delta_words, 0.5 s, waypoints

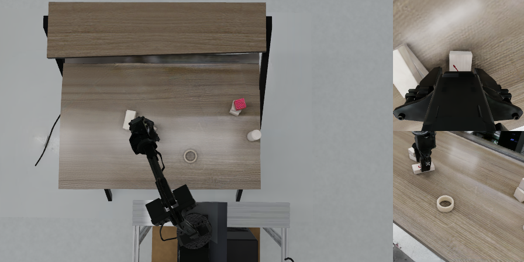R -158 1126 77, 0 100 -1, 86 0 -50, 46. Camera 1150, 0 100 7, 100 0 0

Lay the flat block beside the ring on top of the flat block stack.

R right 2 down 6 tipright 1 open 1
